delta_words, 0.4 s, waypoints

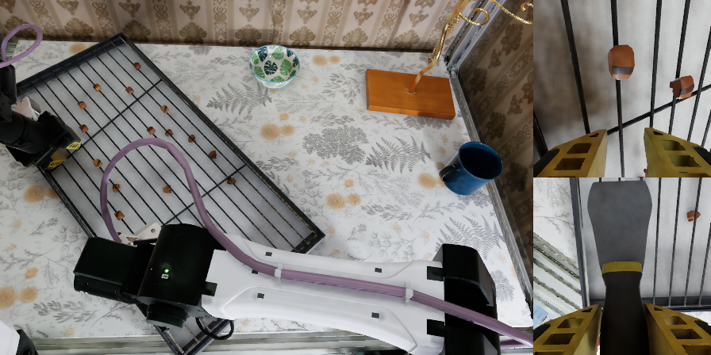R -84 585 122, -12 98 17, 74 -3 67, 31. L -350 678 413, 23 93 29, 70 -37 62, 25. Camera 727, 6 88 48, 100 -7 0

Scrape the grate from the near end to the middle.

R left 58 down 15 away 50 tipaway 1 ccw 2 tipleft 3 close 31 L right 6 down 12 near 18 tipnear 4 cw 1 tipright 1 open 1
